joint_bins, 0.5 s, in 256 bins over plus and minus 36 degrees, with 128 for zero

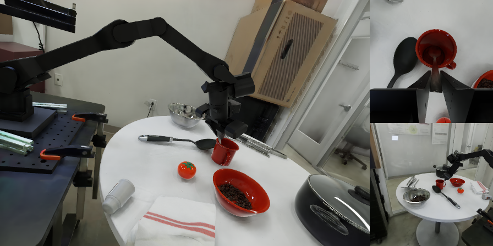R joints -3 145 127 -45 -11 -25, 598 0 118, 46 16 -87, 40 -91 5, 14. Camera 273 -514 359, 31 87 -37, 93 -21 29

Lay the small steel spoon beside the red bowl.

128 124 128 123 128 128 21
